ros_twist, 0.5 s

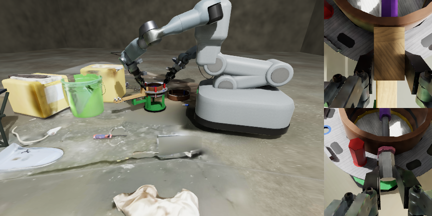R 334 -138 208, 50 50 -71, 77 -63 10, 19. L 470 16 198, -29 -33 -90, -75 66 0, 30. Camera 43 1275 603, 20 -89 -40, -98 -22 0

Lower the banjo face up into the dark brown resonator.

right_twist: {linear: {x: 0.004, y: -0.002, z: -0.001}, angular: {x: 0.47, y: 0.53, z: -0.02}}
right_gripper: {position: 0.000}
left_twist: {linear: {x: 0.000, y: 0.000, z: 0.000}, angular: {x: 0.00, y: 0.00, z: 0.00}}
left_gripper: {position: 0.000}
